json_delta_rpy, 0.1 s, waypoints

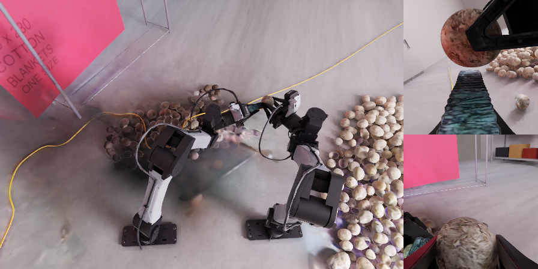R 394 -236 267, 83 56 0, 56 -83 -2, 44. L 411 -193 216, 28 -95 14, -86 -31 -40, 23. Camera -166 25 929, 55 0 -84, -4 -100 -2

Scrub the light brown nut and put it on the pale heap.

{"right": {"position": {"x": -4.5, "y": 9.2, "z": 6.6}, "rotation": {"roll": 0.4, "pitch": -0.9, "yaw": 0.0}, "grip": 0.00}, "left": {"position": {"x": -0.2, "y": 0.2, "z": -1.0}, "rotation": {"roll": -0.4, "pitch": -0.5, "yaw": -0.1}, "grip": 0.00}}
